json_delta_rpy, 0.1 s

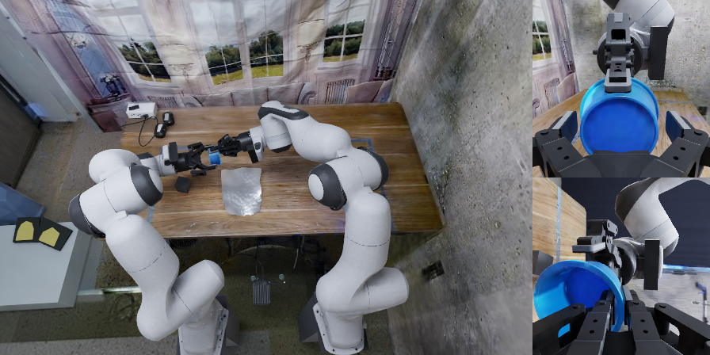R 561 196 254, -17 97 -17, -2 17 98, 7. L 557 203 221, 17 -98 0, -98 -17 -1, 85. Camera -165 26 1256, 51 -2 -86, -5 -100 0

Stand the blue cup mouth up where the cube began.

{"right": {"position": {"x": 2.5, "y": -13.5, "z": -0.7}, "rotation": {"roll": -1.6, "pitch": -0.7, "yaw": 0.2}, "grip": 0.00}, "left": {"grip": 0.99}}
